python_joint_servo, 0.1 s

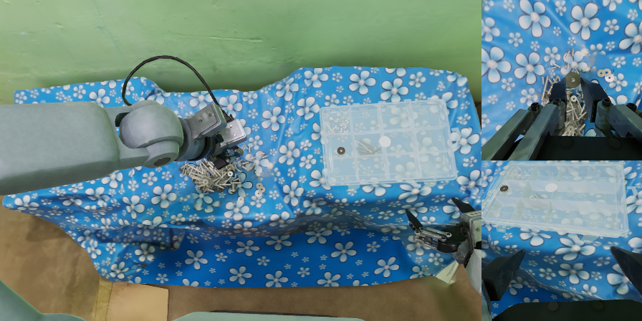R joints -123 69 70 135 29 -28 -29, 294 -329 105, 78 22 -59, 26 -97 -3, 101. L joints 117 47 -64 -120 -94 28 0, 410 83 121, 22 -36 -91, -91 -41 -6, 18. Camera 140 2 873, 31 9 -95, 2 -100 -9
right.servo_j([-2.140, 1.206, 1.220, 2.363, 0.502, -0.497, -0.511])
right.gripper.move(0.101)
left.servo_j([2.050, 0.821, -1.123, -2.099, -1.643, 0.490, 0.001])
left.gripper.move(0.018)

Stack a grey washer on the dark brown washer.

left.servo_j([2.086, 0.930, -1.175, -2.094, -1.762, 0.468, -0.086])
left.gripper.move(0.014)
